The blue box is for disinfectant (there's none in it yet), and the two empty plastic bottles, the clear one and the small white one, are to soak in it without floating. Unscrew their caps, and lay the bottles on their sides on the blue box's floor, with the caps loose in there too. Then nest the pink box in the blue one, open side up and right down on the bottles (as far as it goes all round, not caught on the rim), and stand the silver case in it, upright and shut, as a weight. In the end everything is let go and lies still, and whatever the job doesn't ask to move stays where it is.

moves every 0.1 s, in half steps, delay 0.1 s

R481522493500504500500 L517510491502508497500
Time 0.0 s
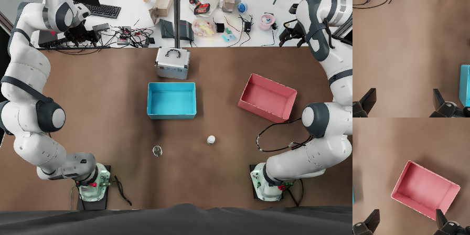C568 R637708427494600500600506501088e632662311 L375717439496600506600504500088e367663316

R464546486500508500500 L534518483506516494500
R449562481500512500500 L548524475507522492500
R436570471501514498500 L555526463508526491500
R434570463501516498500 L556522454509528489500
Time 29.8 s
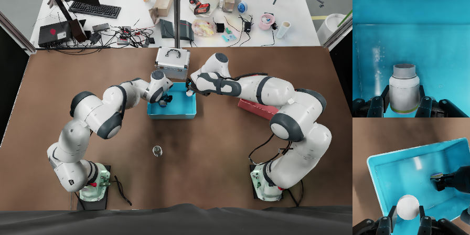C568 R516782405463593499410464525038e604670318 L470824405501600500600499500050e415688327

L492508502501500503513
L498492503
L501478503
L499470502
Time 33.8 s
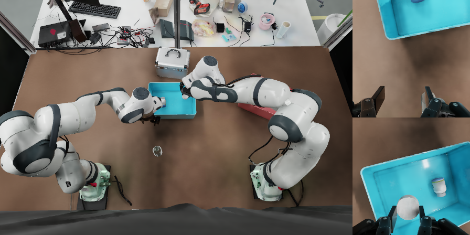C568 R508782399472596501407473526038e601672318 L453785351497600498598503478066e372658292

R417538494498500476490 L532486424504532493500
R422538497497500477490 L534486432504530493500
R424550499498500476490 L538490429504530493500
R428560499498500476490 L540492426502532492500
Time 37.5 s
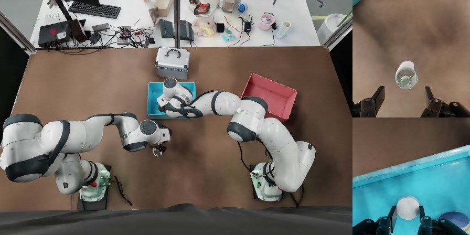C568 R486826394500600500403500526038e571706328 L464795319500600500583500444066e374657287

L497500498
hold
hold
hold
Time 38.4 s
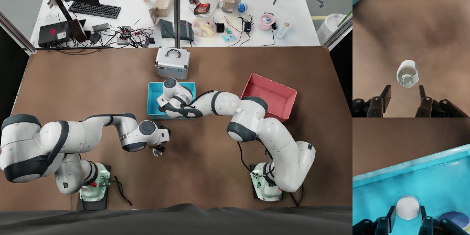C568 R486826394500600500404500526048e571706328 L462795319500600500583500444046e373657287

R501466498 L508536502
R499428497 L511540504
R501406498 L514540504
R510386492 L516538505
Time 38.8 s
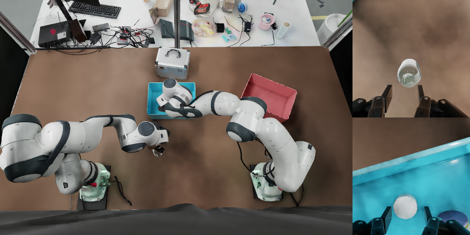C568 R486826395500600501404500526055e571707329 L461797318500600500583500444044e374657287

R515376486 L516538505
R519378484 L515536507
R525380482493506500500 L515534507
R530384481491512504500 L513532506
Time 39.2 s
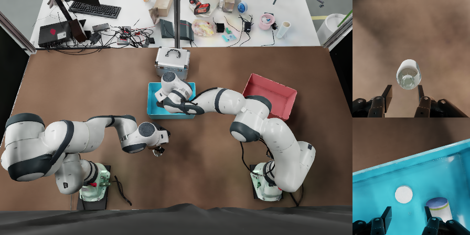C568 R484810396499600501404499527055e574700327 L462800318500600500583500443044e376658288

R531398479490516505500 L513530506
R536400475487524511500 L513528506
R542398469482530515500 L513528506
R541414466483528513500 L513526506
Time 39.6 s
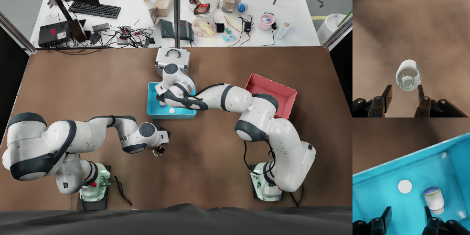C568 R485797398496600500406496535055e578694326 L462801318500600500583500444044e377658288

R549412464482528515500 L513526506
R549416462482528515500 L513526506
R548420459482528515500 L513526506
R541438459484520511500 L513524506
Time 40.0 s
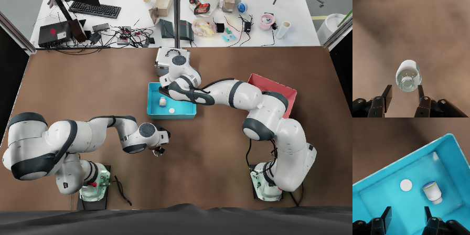C568 R489786398488599496413492549055e583687324 L462802318500600500583500444044e378658289

R539444458487518511500 L513524506
R535452458488516509500 L513524506
R532456459488514509500 L513524506
R530458462488512509500 L511522504
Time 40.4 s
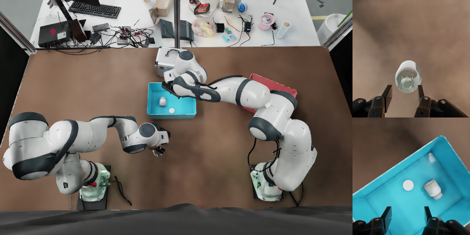C568 R493780398484598493419490557055e588682323 L462802318500600500583500444044e379658289

R526460464489510510500 L510516503
R525462466490510508500 L509508505
R525464466490510508500 L509498505
R523464465490510508500 L509494505
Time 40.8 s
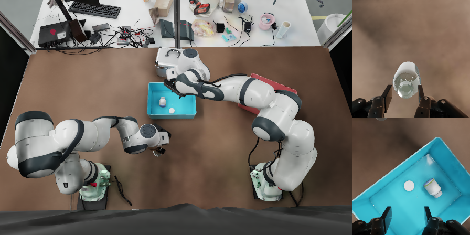C568 R494776398481598492422490562055e590680322 L462806319500600500583500444044e382659290

R523466465490508508500 L505492503
R521472466491506507500 L500494500
R518476466494504506500 L496498500
R516480465494502506500 L494498499
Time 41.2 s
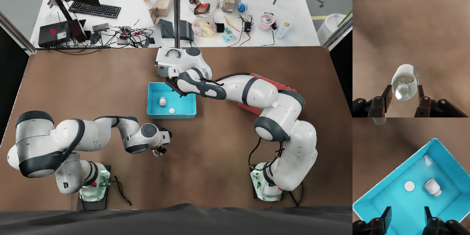C568 R495774397479597491424489564055e592678321 L464805319501600500583499444044e382659290

R513482466495500504500 L494498499
R512482468495500504500 L496498500
R512482468495500504500 L496498500
R513484471495500504500
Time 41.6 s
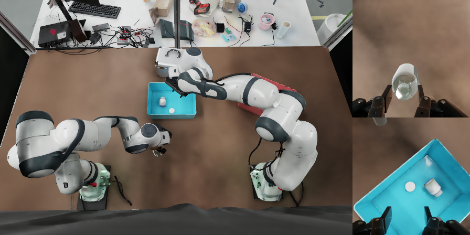C568 R496774396478597491425490565055e592677320 L464805319500600500583500444044e382659290

R513490478
R511498486
R507506492
R501510498
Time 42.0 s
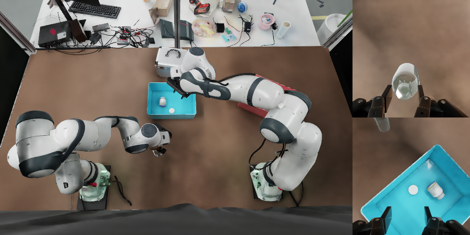C568 R497771393477597489425490566055e595675318 L463805319500600500583500444044e382659290

R497508505
R494504506
R493502508
R494502506
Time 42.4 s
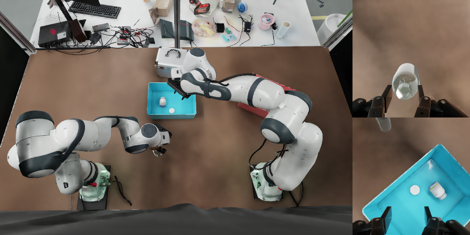C568 R498772392477597489425490565055e595674318 L463805319500600500583500444044e382659290

R494502506
R494502506
R494502506
R494502506
R494502506
R495502504
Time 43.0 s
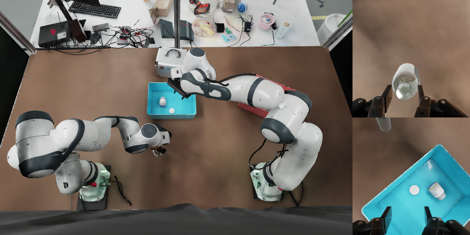C568 R498772393477597489425489565055e595674318 L463805319500600500583500443044e382659290

R498502503
hold
hold
hold
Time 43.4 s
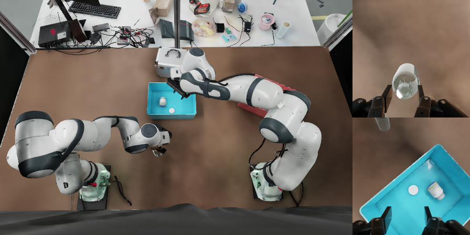C568 R497772393477597489425489565055e594675319 L464805319500600500583500443044e382659290

hold
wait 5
R508496495494514506526 L498502499500500500460
R513494494491528511526 L498502499500500500460
R519494495488540516526 L498502499500500500460
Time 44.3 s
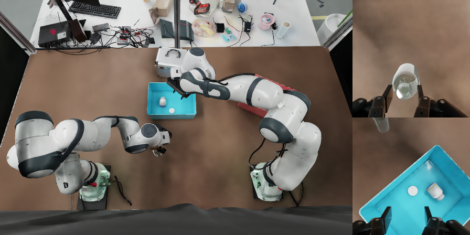C568 R497772393475596488426489567062e595675319 L463805319500600500583500444034e382659290

R529492494490548517513 L500500500500500500475
R535490488490552517500 L500500500500500500477
R536486482490554517500 L500500500500500500477
R537484478488552516500 L500470500500500500477
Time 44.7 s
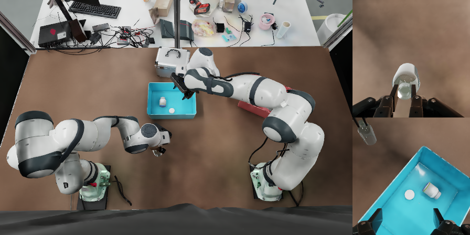C568 R498772395463592488443488581082e598673318 L463805319500600500583500444023e382659290

R537484478489548514500 L500440500
R534486478491540511500 L500428500
R532488482493538512500 L507406504500500493490
R529490483493538512500 L511396504498500485490
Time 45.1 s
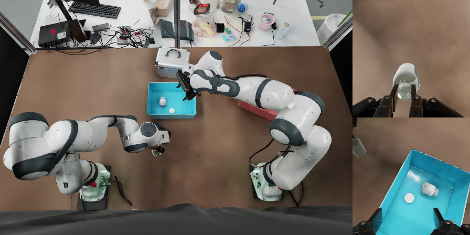C568 R500770394453588491461489592082e602669314 L462800319499600500583501444023e377658288

R527492482492538509500 L511396504498500480490
R530492481492538509500 L512396512495502474490
R529490480491538511500 L511400516491502469490
R529488480491536511500 L510408522489502468490
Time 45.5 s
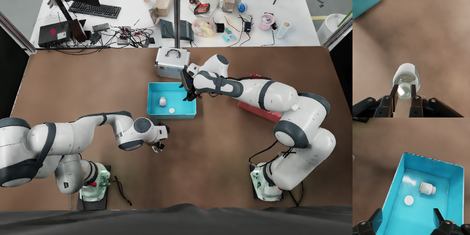C568 R502770394446584495477491597082e604667312 L464785321507600502583495444023e365657283

R532488482491538511500 L511422539488502465490
R532488482491538511500 L517432553488504465490
R532488482491538511500 L522444560490504466490
R530490481492536509500 L531462572491504464490
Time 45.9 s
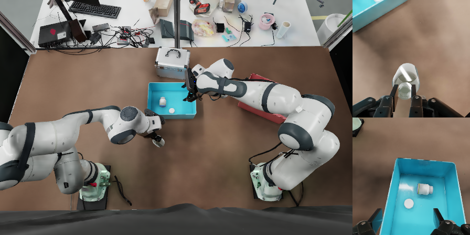C568 R503769393440580500494495600082e607666309 L465774328522598499581481444023e354658281

R529490483492534509500 L539476579492502463490
R529490483493530508500 L541484579492502463490
R526490483495522504500 L544496585492502463490
R524492484497514501500 L549506590494502464490
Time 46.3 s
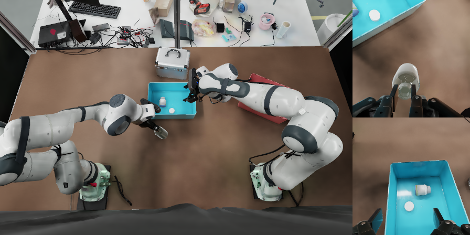C568 R505768393436577505508499600082e608664307 L466769340538592496576466445023e352659284

R520492486498510499500 L550514595496502467490
R519494488498508499500 L552518604497500470490
R516494489499508497500 L556516613499500471490
R517494487499508497500 L555514617500500472490
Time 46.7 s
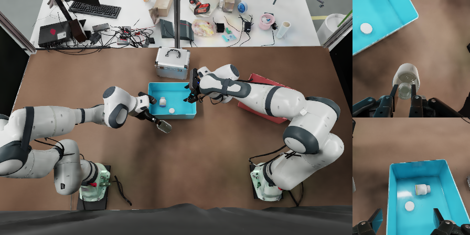C568 R506768393436576506510500600082e609664306 L469770350554583491568450446023e354659291

R514494488501506498500 L556514625503498472490
R513496489 L553514625503498472490
R510498495 L552514623502498473490
R500506500 L552514627504500477490
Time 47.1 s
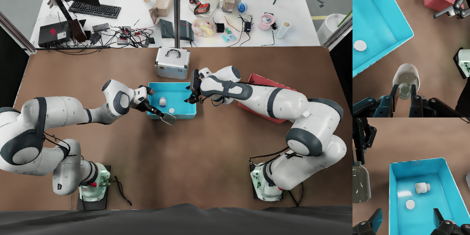C568 R507767391436577508513500599082e610663304 L473771362567573488559438449023e363658298

R492512505 L552516631507498481490
R484518507 L550518630508498484490
R466538510 L548522634510498492490
R450560514 L546524637509498496490
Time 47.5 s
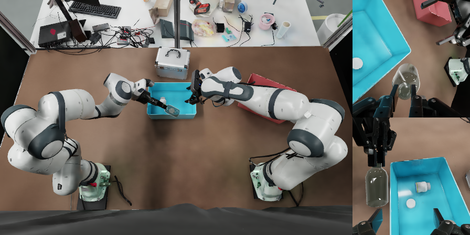C568 R508767390436577509513500599082e611663304 L478771375575564487551430450023e378660301

R451558515 L538520612510498499490
R442568523 L536518596512498500490
R439568528 L532518578512498500490
R438562530 L530512567510500499490
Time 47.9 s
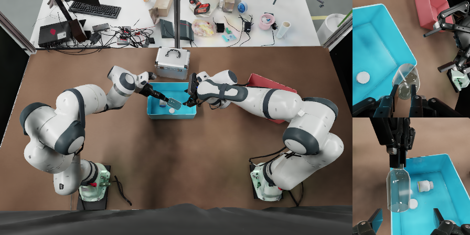C568 R504773389437577508515501599082e607664306 L480773387575565487551430450023e390663305

R439560528 L525508555508500498490
R441554528 L523508547508498498490
R447546526 L521508538508498498490
R452540525 L522508534509498496490
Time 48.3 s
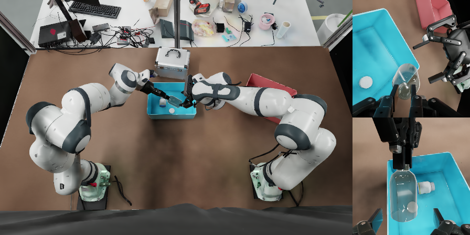C568 R500780390437578508515502599082e603668311 L481773390575565487552431449023e394665306

R459534522503496502500 L523506532508498495490
R460532520503496502500 L523506532508498495490
R461532518503496502500 L517510529505498499490
R461534518505496503500 L513512522
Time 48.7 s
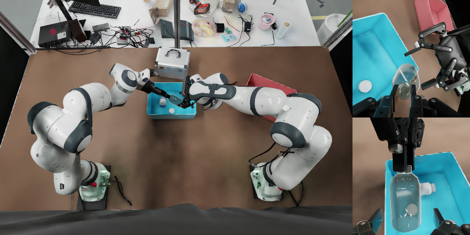C568 R497782391437577508515502599082e600670313 L483773392576564489551431449023e395665306

R463534519505496503500 L506512513
R467530520506496501500 L501506505
R470526519504496500500
R473522518504496500500 L497494498
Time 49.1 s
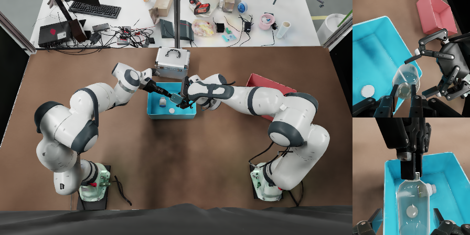C568 R495784391437577508515502599082e599671314 L484775395575565490552432448023e399667307

R474520517504496500500 L498490496
R476520516 L499490495
R476520516 L499492495
R479520515 L500492493
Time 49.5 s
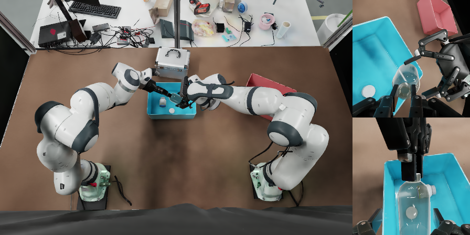C568 R494784392437577508514501599082e598671315 L484775395575565490552432448023e399667307

R486518512 L500492493
R492512509 L500492493
R499502506 L499492495
R502494501 L497494493
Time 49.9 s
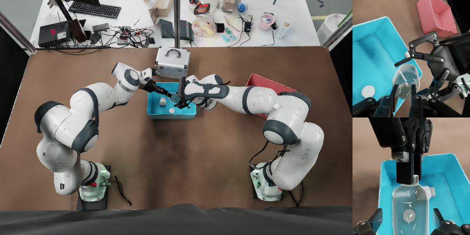C568 R492788393437577508513500599082e595674317 L484775395576565490551432448023e399667307

R504490498 L497498493
R503492495 L494500494
R504494493 L494504494
R505494491 L494504494
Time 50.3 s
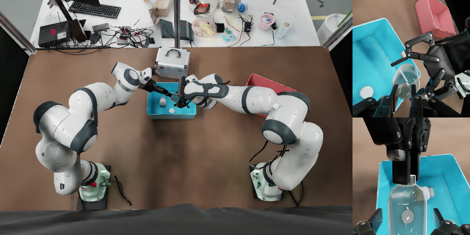C568 R491787394437577509513500599082e595674317 L484774395576564490551432448023e398667307

R504494493 L496504495
R506494494 L497502498
R506494494
R507496492
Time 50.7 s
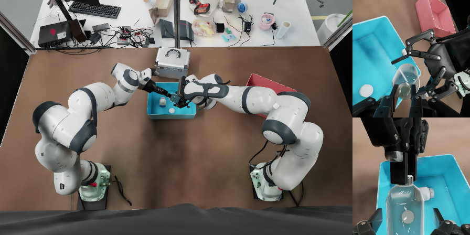C568 R491787394437577509513500599082e595674317 L484774394576564490551431448023e398667307

R507498492
R506500494
R503502495
hold
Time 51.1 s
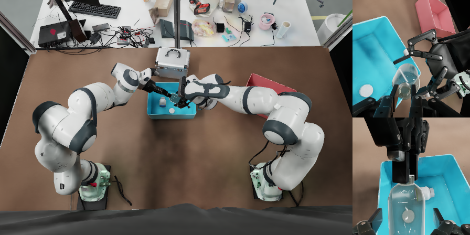C568 R492786393437577509513500599082e595673317 L484774394576564490551431448023e398666307

hold
hold
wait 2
R496500502499500502460
R492500505499500502460
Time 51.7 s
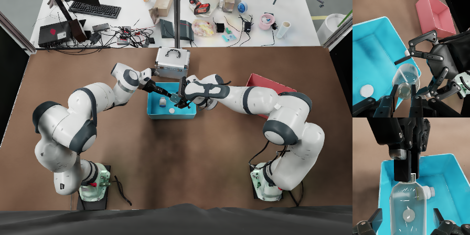C568 R492787393437577509513500599081e596673316 L484774394576564490551431448023e398667307

R492500505499500502460
R492500505500500500460
R492500505500500500460
R492500505500500500460
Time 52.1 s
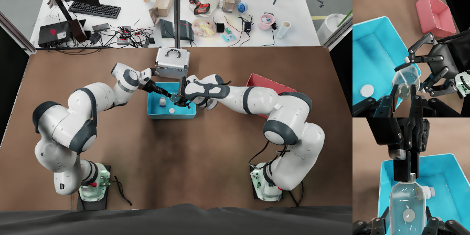C568 R492787393437577509513500599054e596673316 L484774394576564490551432448023e398666307

R492500505500500500460
R492500505
R492500505 L502500501487490502490
R492500505 L502500501475478503490
R492500505 L502500501449456507490
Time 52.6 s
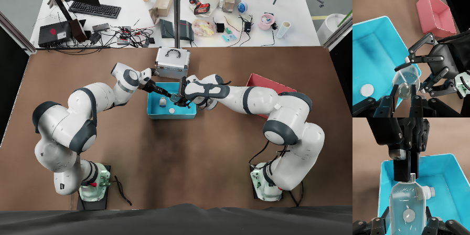C568 R492787393437577509513500599054e596673316 L484774394576564490552431451023e398666307

R495500504 L502500501429440509490
R498502503 L503500499417430510490
R499504502 L503502499411426512490
R502506501 L503502499409424511490
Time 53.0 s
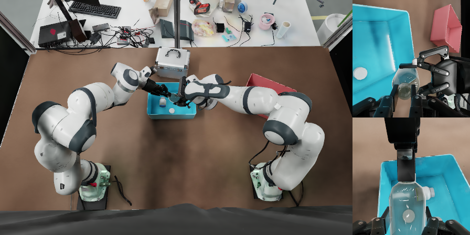C568 R492786393437577509513500599054e596673316 L483774394576564490564424493023e397666307

R506510501 L503504499408424513490
R508512502 L504504498408422513490
R511514502 L504502498408422513490
R513514501 L503502499409422511490
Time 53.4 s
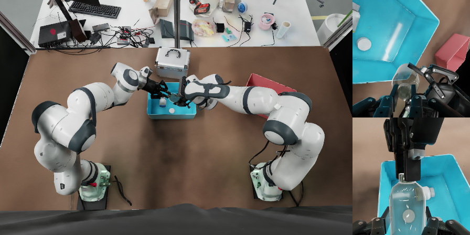C568 R492786393437577509513500599054e596673316 L483774394576565490559439552023e397666307

R516516500 L504500498409424511490
R519518500 L504500498408424510490
R522520499 L505500496408424510490
R524522498 L505500496408422510490
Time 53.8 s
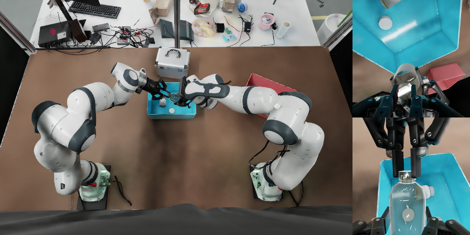C568 R493787394437577509514500599054e596674317 L483774395575565490532476592023e397666307

R527524498 L505500496408422510490
R530526497 L504498498409424511490
R533528496 L504498498410424509490
R528524496 L502498497436446506490
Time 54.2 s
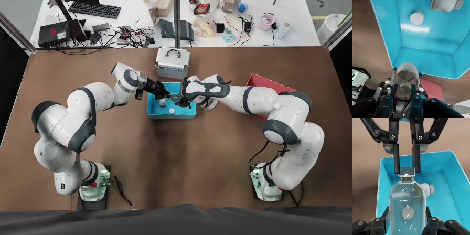C568 R494789394437577509514500599054e596674317 L484774394575565490493523597023e397666308

R525520497 L500500500448456506490
R523518497 L497502501455462505490
R522518495 L497502501467472504490
R524518496 L500502500480484502490
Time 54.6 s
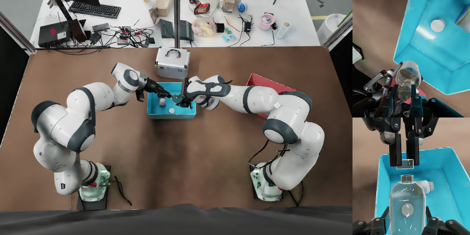C568 R496790394437577509514500599054e596674317 L484774394576565490472545585023e397666308

R522518495 L500502500490492501490
R521516496 L500502500493494500490
R518514497 L500502500496496500490
R516512496
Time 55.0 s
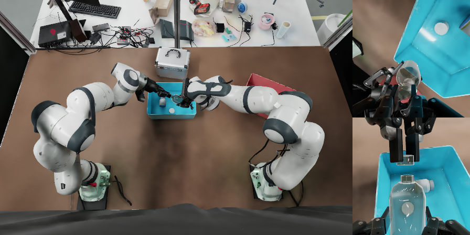C568 R497791393437577508514500599054e596674318 L484774394576564490467551579023e396666308

R516512496
R515510498
R512506500
R504502500
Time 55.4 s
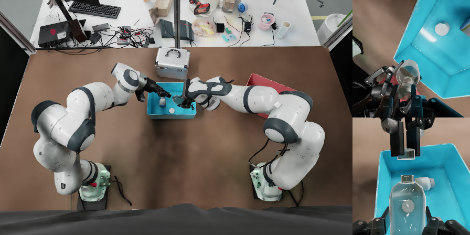C568 R498793393437577508513500599054e597674318 L484774394576564490466552579023e396666308

R500498500
hold
hold
hold
